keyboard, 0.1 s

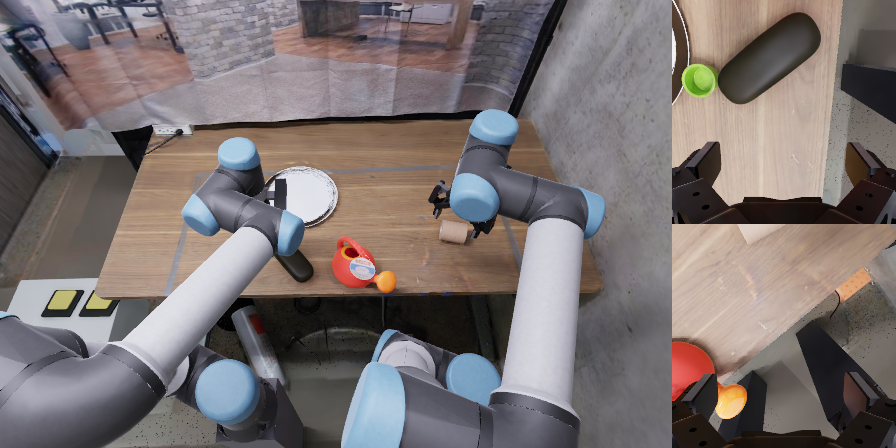R 270 751 506, 1 100 -2, 78 -2 -63, 85. L -194 841 545, -1 100 1, 5 1 -100, 85. Camera 1054, 0 83 56, 100 1 0

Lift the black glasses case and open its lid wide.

L> d5 f11 w6 e6
